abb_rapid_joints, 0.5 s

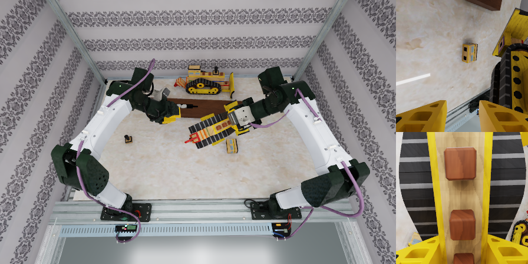R joints 14 86 91 -75 -42 -102, 269 -119 270, 7 71 -71, 80 39 47, 31. L joints -15 94 90 -63 39 -31, 315 93 233, 9 -69 -72, 6 -72 69, 27. Camera -102 2 848, 49 1 -87, -1 -100 -1
T_ROB_R: MoveAbsJ [14.4,85.7,91.1,-75.1,-41.6,-102.4], vmax, fine, tool0;
T_ROB_R: g_MoveTo 31.4;
T_ROB_L: MoveAbsJ [-15.0,93.5,90.1,-63.4,39.4,-31.2], vmax, fine, tool0;
T_ROB_L: g_MoveTo 27.2;

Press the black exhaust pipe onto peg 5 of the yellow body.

T_ROB_R: MoveAbsJ [24.1,94.7,103.0,-84.2,-30.8,-84.7], vmax, fine, tool0;
T_ROB_R: g_MoveTo 0.0;
T_ROB_L: MoveAbsJ [-4.6,86.5,81.6,-55.7,28.1,-35.0], vmax, fine, tool0;
T_ROB_L: g_MoveTo 27.1;
